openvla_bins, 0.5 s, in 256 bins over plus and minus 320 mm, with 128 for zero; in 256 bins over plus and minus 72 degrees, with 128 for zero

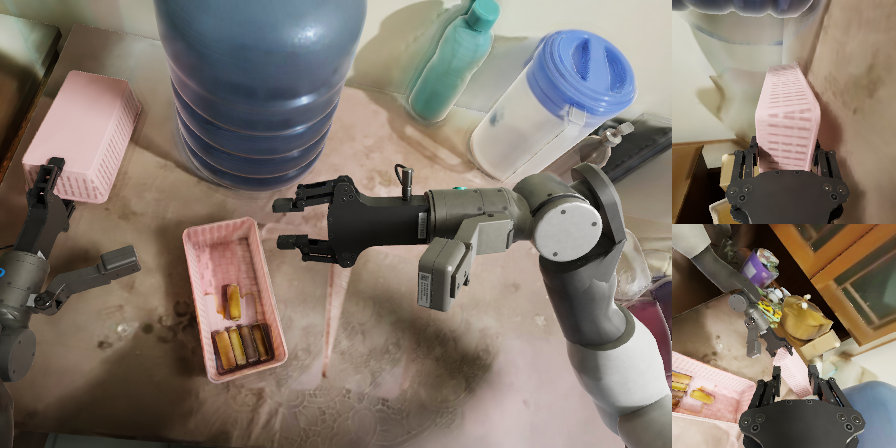R -49 0 438, -100 3 4, -4 -90 -44, 33. L -405 -66 651, -1 -83 56, -21 55 81, 59. Camera 706, 21 -40 -89

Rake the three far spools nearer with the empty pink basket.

128 128 128 128 128 128 120 128 138 123 128 128 129 63
